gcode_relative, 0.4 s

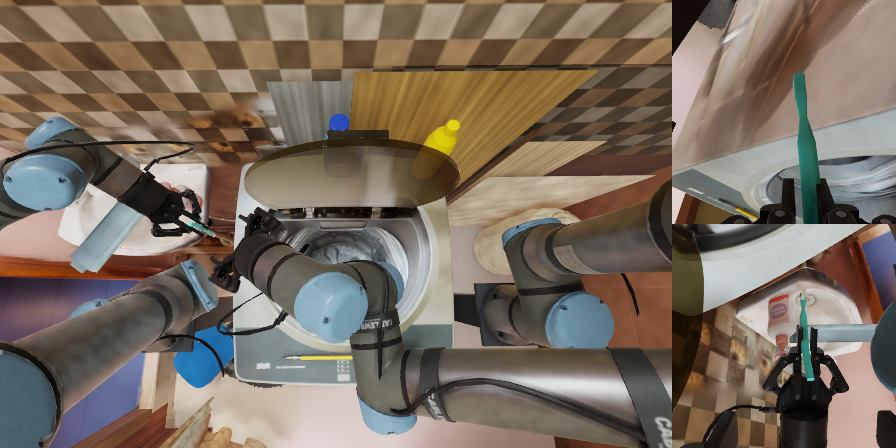R 170 211 252, 38 67 -64, -86 51 2, 88. L 222 341 105, -36 -50 -79, 83 -56 -2, 16. Camera 72 9 761, 24 -1 -97, -2 -100 1

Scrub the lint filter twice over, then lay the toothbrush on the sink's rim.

T1 G91 G1 X0.0 Y0.0 Z0.3
T2 G91 G1 X24.2 Y113.5 Z-29.9 A22.3 B-9.2 C-0.8 S0.5
